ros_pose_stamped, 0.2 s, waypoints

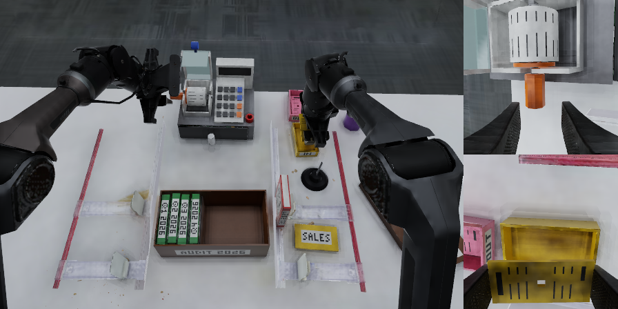R 490 -226 70, 19 2 -98, -98 -3 -20, 73. L 548 112 123, 47 -28 -84, -87 3 -50, 32. Camera 13 -38 692, 54 0 -84, 0 -100 0
right_pose: {position: {x: 0.4895, y: -0.2259, z: 0.0696}, orientation: {x: -0.713, y: 0.694, z: -0.063, w: 0.075}}
right_gripper: {position: 0.0731}
left_pose: {position: {x: 0.5477, y: 0.1124, z: 0.1228}, orientation: {x: -0.640, y: 0.713, z: -0.272, w: 0.086}}
left_gripper: {position: 0.0320}

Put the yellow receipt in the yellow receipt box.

right_pose: {position: {x: 0.4907, y: -0.2272, z: 0.0729}, orientation: {x: -0.712, y: 0.695, z: -0.069, w: 0.076}}
right_gripper: {position: 0.0626}
left_pose: {position: {x: 0.5477, y: 0.1125, z: 0.1228}, orientation: {x: -0.640, y: 0.713, z: -0.272, w: 0.087}}
left_gripper: {position: 0.0322}
